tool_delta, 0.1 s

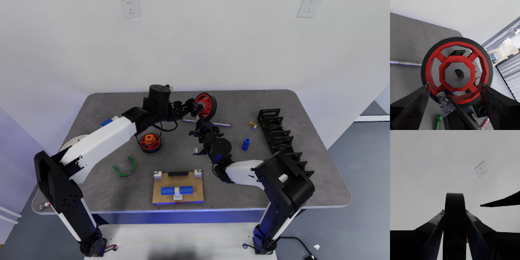R 23 556 533, -33 -19 93, -73 -57 -38, 24. L -2 505 529, 70 42 58, 68 -63 -37, 63. Camera 815, 0 76 64, 100 0 0

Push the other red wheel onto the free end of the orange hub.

R502500500500501499476 L503505500499501500501
